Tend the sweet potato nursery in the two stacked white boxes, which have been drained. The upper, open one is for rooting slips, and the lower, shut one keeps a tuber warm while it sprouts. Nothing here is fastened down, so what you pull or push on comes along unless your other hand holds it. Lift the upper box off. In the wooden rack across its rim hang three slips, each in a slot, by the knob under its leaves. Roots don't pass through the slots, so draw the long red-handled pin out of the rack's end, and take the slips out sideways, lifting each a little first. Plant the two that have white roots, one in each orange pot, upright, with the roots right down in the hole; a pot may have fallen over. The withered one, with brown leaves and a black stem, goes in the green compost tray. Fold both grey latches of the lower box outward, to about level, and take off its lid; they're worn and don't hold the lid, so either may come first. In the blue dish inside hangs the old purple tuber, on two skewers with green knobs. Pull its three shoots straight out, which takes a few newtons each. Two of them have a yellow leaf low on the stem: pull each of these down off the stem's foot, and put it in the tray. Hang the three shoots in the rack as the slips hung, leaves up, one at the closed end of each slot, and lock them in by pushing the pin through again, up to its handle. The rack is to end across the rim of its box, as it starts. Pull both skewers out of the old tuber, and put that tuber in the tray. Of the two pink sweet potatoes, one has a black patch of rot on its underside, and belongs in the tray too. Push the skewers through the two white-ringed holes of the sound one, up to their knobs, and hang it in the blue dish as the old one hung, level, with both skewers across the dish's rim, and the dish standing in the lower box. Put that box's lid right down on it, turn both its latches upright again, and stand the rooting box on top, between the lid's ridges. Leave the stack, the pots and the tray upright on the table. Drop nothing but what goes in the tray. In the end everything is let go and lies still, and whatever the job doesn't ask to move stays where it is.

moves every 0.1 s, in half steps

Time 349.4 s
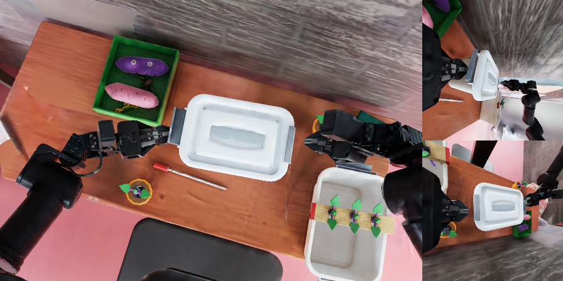C580 R556725287444582513523501597000e603667197 L483739296596521519519500402000e406683219

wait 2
L496490500
L494478500
L500474500
L507476497
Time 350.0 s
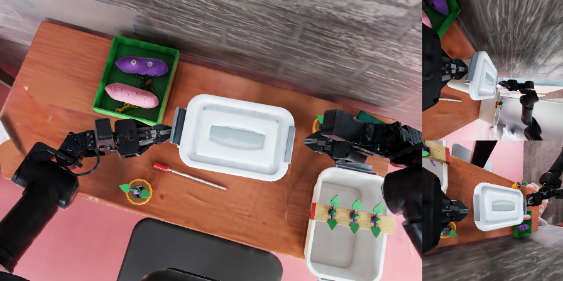C580 R556725287444582513523501597000e603667197 L482736296596521519519500402000e403682218

L516478496
L519482495
L513490495
L505496496
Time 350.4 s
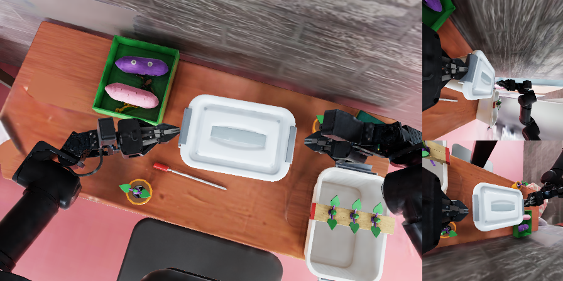C580 R556725287444582513523501597000e603667197 L484733295596521519519500402000e402681217

hold
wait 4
L485492495
L469482492
L458454484500510506500
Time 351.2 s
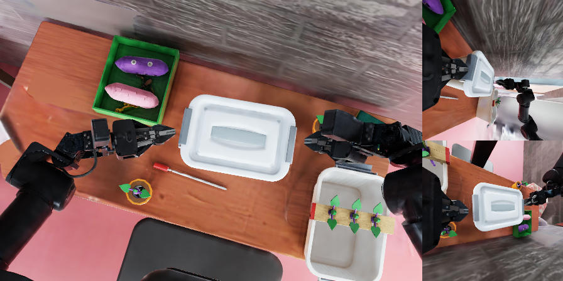C580 R556725287444582513523501597000e603667197 L481730294596521517517500402000e398678216

L458430473500522513500
L468418467506532521500
L479424461506538528500
L485470459507540529514
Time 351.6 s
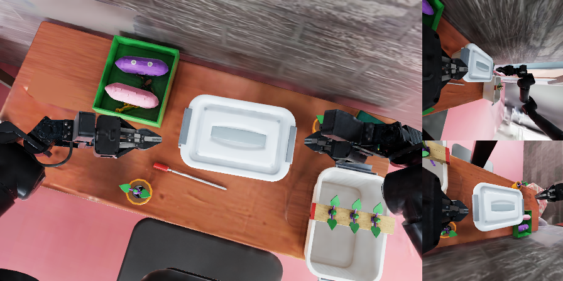C580 R556725287444582513523501597000e603667197 L475716286593537496494503400001e384667220

L484516463508536531510
L487566464505532537519
L487590466508532538512
L488606474507526536517e528526524
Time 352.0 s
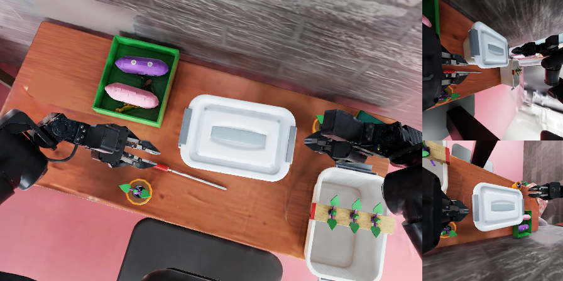C580 R556725287444582513523501597000e603667197 L471731279576560478469503405021e383664226

L491610482504518535511e535534519
L501584497503504525507
L505558509502496516500
L504528511501494508500
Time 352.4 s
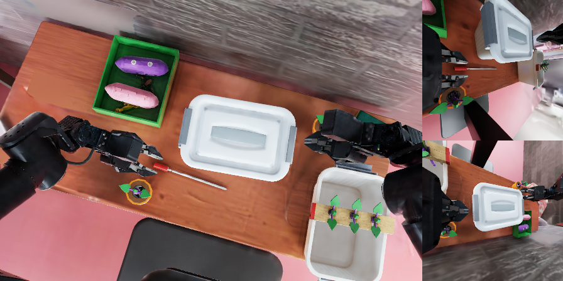C580 R556725287444582513523501597000e603667197 L470746278565573476466500406029e388669229

L504508505
hold
hold
hold
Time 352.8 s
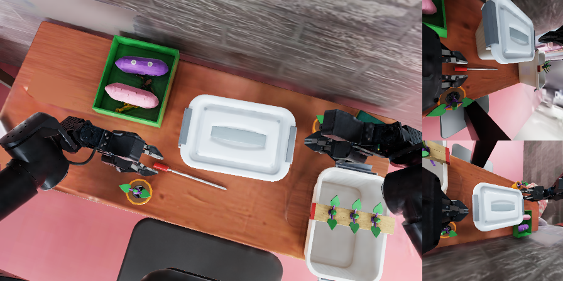C580 R556725287444582513523501597000e603667197 L471747278564573477467499406030e389670229

hold
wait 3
L504522499
L508546499
L509552496
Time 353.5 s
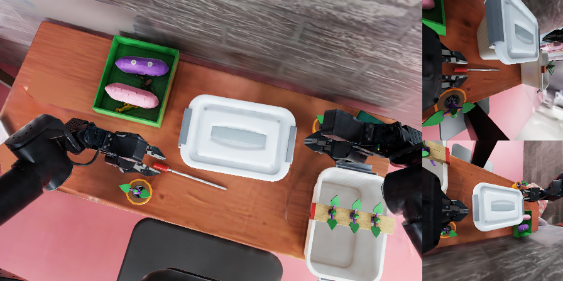C580 R556725287444582513523501597000e603667197 L472753278564573477467500405030e392672229

L507544497
L504534499
L502526499
L500512500502502499470
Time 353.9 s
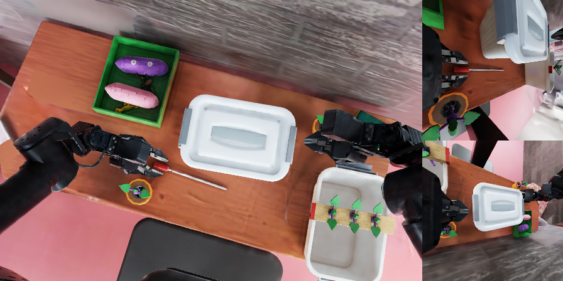C580 R556725287444582513523501597000e603667197 L472759278565573477467500406024e395675230

L500504500502502499470
L499502498500500500481
L499500498500500500487
L499500498500500500487
L499502498500500500487
L499480498
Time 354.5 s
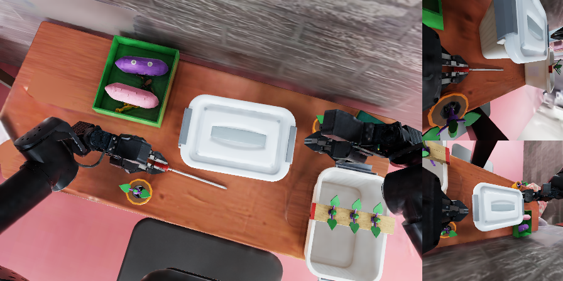C580 R556725287444582513523501597000e603667197 L472758278565573478467500406014e395675230

L499456498
L497448499
L497452499
L497474497
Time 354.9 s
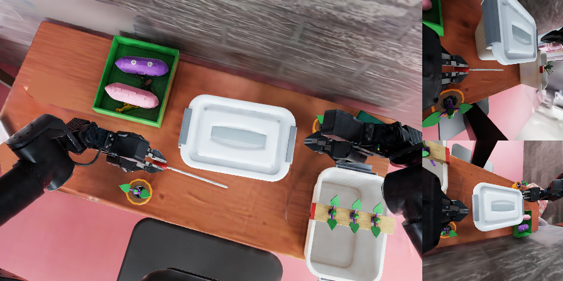C580 R556725287444582513523501597000e603667197 L473750279565573478467500406014e391672229

L497490499
L497500497
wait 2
R506476493501506502500 L504472494498508501490
R511452489501512502500 L507444491498514501490
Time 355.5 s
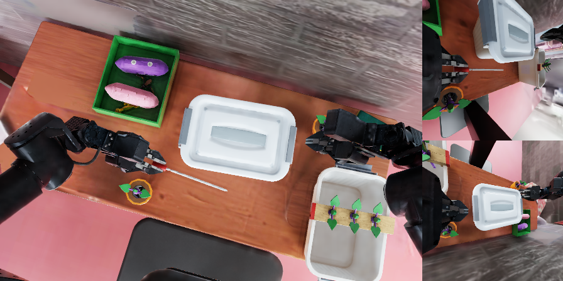C580 R557724286444582513525501597000e603666196 L472748277564573475465499406014e390671229

R521420481503522503500 L517404494502520499490
R524400474504526505500 L521380492504524499490
R530396467504526505500 L527372492504526499490
R532400466504526505500 L528378489504524499490
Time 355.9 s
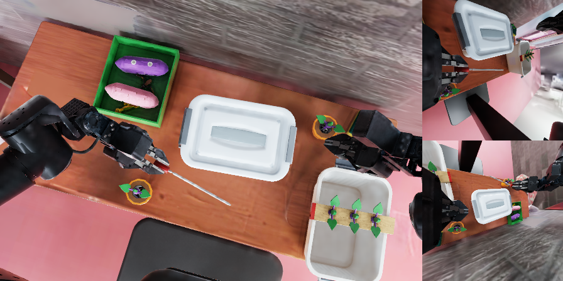C580 R562703282445579526543500590000e609660186 L477724274559573464449498414014e386665234

R541424457504522505514 L537404486504518499490
R551446449504518505508 L544428479504514499490
R566488430503512507522 L555458469501508497490
R577514420503506507517e488484383 L563478463
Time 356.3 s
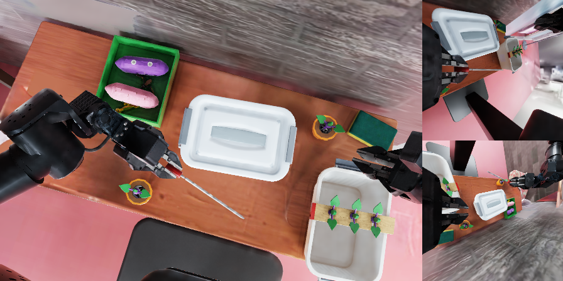C580 R573692272444574536552498586016e612655170 L486712270556573461443500418014e388666238

R586542406499502509531e470494381 L570498459499496498490
R587552403500502511522 L574508457499492496490
R586562406500496511529 L570522454499488496490
R581568410500488511519 L567530456499482498490
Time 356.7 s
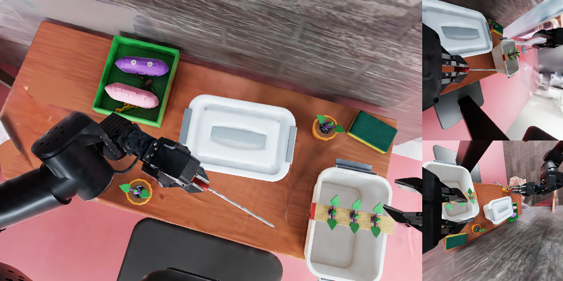C580 R588699257438570536549498587046e606655153 L498714264560572465449501414014e394672237

R573580421499472509512 L558550457497468499490
R565590433500458506500 L554566461497456497490
R548574456500462504500 L537562463495460498490e529536419
R535552478499472503500 L524548467494470500490e525526431
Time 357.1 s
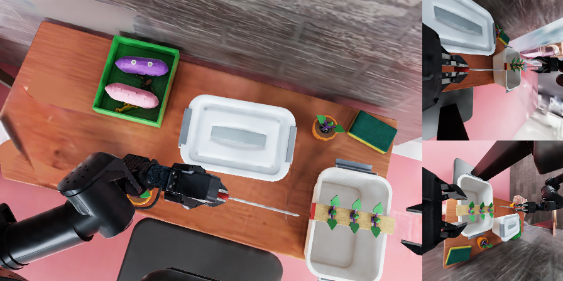C580 R600716241427566516522501597058e607657157 L509726258568572485477501403014e401680224

R518524496501486502500 L510526481496484500490
R506506504 L504508488
Re504494500
Re504492499
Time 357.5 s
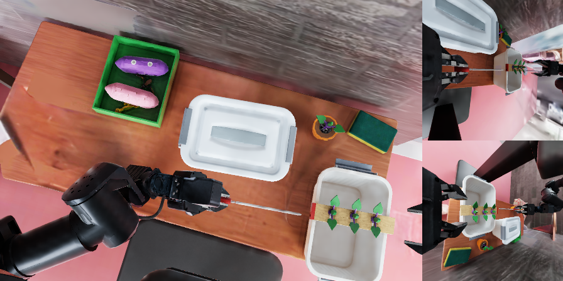C580 R602717242426565514519500598058e608658161 L510728256569571486481500402014e402681219

hold
hold
hold
R491526499 L505498502
R483550500 L508496504
